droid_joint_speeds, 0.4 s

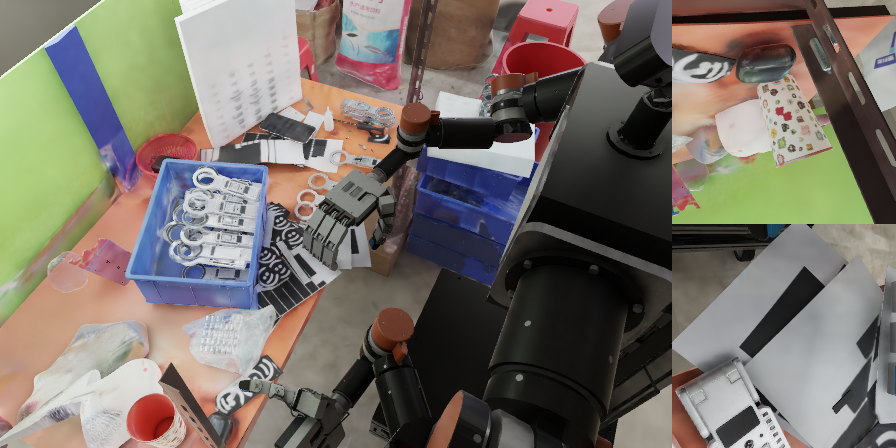R joints 143 -93 -129 -44 -65 -48 94, 400 -9 20, -7 9 -99, -73 -68 0, 90, tips -100 -50 144, -132 -158 144, -103 -174 142, -75 -190 139. L joints -96 -87 -40 89 95 -130 31, 386 485 148, 94 2 -33, -13 95 -30, 144, tips -105 35 147, -157 204 127, -127 222 126, -95 234 127. Camera 128 617 1039, 28 -53 -80, -88 -47 0

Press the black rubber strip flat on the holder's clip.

[-0.08, 0.03, -0.01, -0.17, -0.10, 0.11, 0.10, 0.36, 0.000, 0.000, 0.000, 0.000, 0.000, 0.000, 0.000, 0.000, 0.000, -0.002, -0.003, 0.000, 0.00, 0.00, 0.00, 0.00, 0.00, 0.00, 0.00, 0.00, 0.000, 0.000, 0.000, 0.000, 0.000, 0.000, 0.000, 0.000, 0.000, 0.000, 0.000, 0.000]
